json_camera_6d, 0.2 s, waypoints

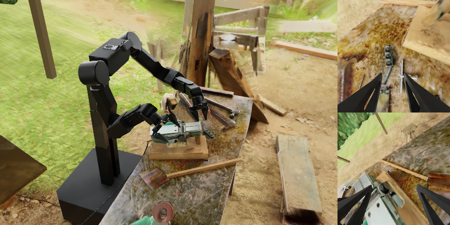R 19 105 1650, 75 66 11, -59 73 -35, 99. L 198 41 1963, 25 97 2, -91 25 -33, 49. Camera 1219, 0 -83 -56
{"right": {"position": [0.019, 0.105, 1.650], "rotation": [0.312, -0.195, -0.930, -0.588, 0.728, -0.351], "gripper": 0.099}, "left": {"position": [0.198, 0.041, 1.963], "rotation": [0.325, -0.061, -0.944, -0.911, 0.247, -0.330], "gripper": 0.049}}

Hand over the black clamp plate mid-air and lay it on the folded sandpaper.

{"right": {"position": [0.019, 0.105, 1.650], "rotation": [0.312, -0.195, -0.930, -0.588, 0.728, -0.351], "gripper": 0.099}, "left": {"position": [0.204, 0.045, 1.961], "rotation": [0.377, -0.081, -0.923, -0.885, 0.265, -0.384], "gripper": 0.052}}
